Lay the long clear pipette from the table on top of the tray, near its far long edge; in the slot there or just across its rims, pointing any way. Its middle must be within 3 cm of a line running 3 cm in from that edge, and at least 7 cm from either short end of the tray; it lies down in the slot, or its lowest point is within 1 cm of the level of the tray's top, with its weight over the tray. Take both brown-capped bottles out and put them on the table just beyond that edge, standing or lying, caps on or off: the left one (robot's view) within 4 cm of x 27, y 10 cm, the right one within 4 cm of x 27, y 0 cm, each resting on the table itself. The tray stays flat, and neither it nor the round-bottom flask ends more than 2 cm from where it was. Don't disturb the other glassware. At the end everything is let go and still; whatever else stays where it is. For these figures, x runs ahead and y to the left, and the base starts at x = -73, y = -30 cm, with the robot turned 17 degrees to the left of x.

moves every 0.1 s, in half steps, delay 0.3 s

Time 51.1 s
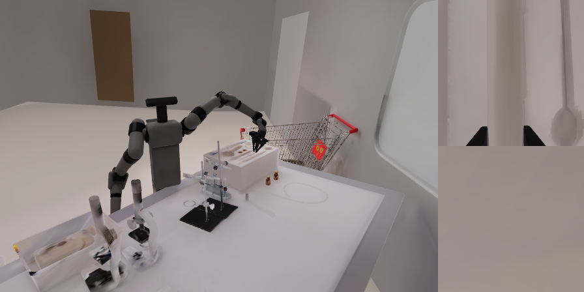C520 R349802566504582443434459437089e347690640 L556670683466586462426500567017e501588701

L487522491
L483528489
L487526491
L494522495
L496520495
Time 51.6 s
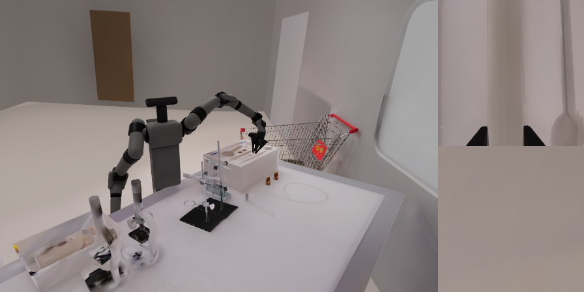C520 R349802566504582443434459437089e347690640 L554673682466586462426500568017e501588701

L497512496499498502514
L498504499500498500512
L500500500500498500508
hold
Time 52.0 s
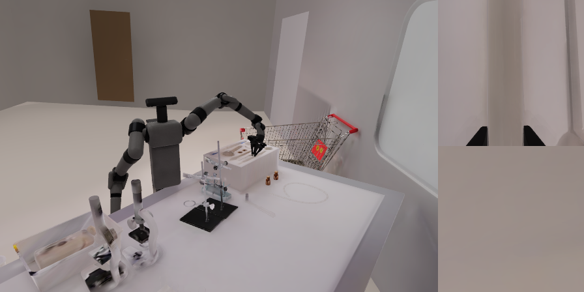C520 R349802566504582443434459437089e347690640 L553677682465586462426500567020e502589700

hold
hold
L500480500
L502460501
